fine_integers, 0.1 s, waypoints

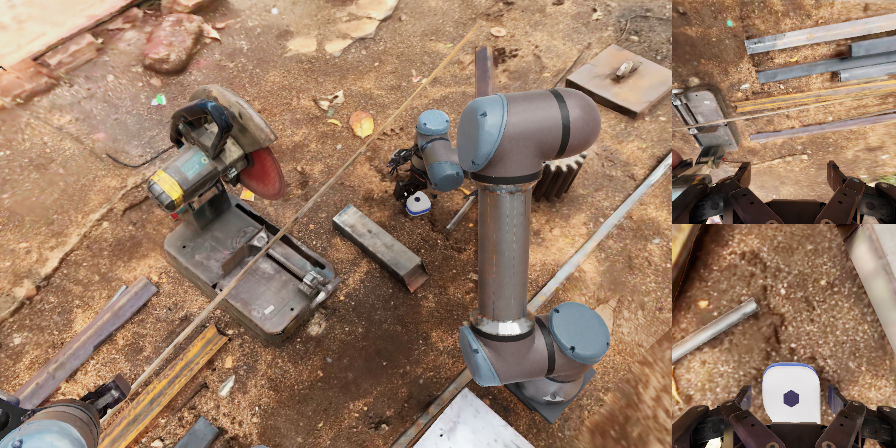R 533 -515 29, 0 0 -100, 38 93 0, 88. L 371 398 549, 52 0 -85, -1 100 0, 88. Camera 0 272 1277, 42 -37 -83, -67 -74 0
53312,-51539,2864,-6034,-30783,-45,8760,37096,39847,54874,-91,25956,-20,8755

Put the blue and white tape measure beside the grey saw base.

53378,-51464,2209,-6030,-30809,-7,8758,37097,39847,54878,-92,25955,-21,8760
